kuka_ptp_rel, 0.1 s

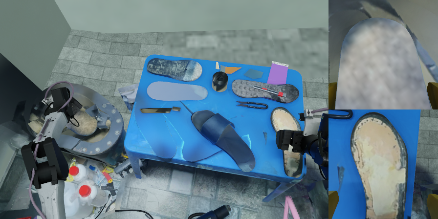R joints -11 97 59 -21 -3 -7, 403 -379 254, 53 -5 -85, -6 -100 1, 93. L joints 16 173 138 -26 -20 -32, 589 537 32, 35 46 -82, 80 -61 0, 89. Camera 151 -8 1030, 41 8 -91, 3 -100 -7

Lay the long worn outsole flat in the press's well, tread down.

R: GRIP(94.0)
L: PTP_REL {A1 -0.02, A2 0.02, A3 0.11, A4 -0.14, A5 -0.01, A6 -0.01}
L: GRIP(82.5)
